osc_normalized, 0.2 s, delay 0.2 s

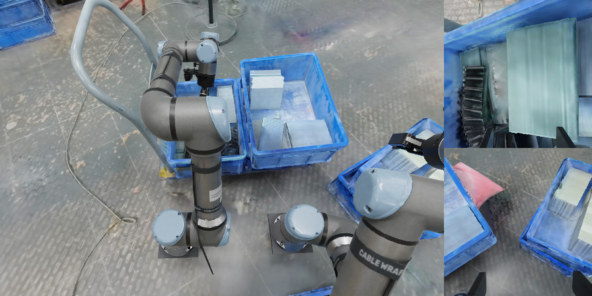R 93 -431 728, 43 -25 -87, -51 -86 0, 88. L 530 118 368, -52 16 -84, 84 -8 -53, 67. Camera -168 46 1261, 48 -1 -88, -4 -100 -1

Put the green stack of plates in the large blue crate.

[0.000, 0.000, 0.000, 0.000, 0.000, 0.000, -1.00, 0.015, -0.005, -0.006, -0.003, 0.030, 0.014, -1.00]
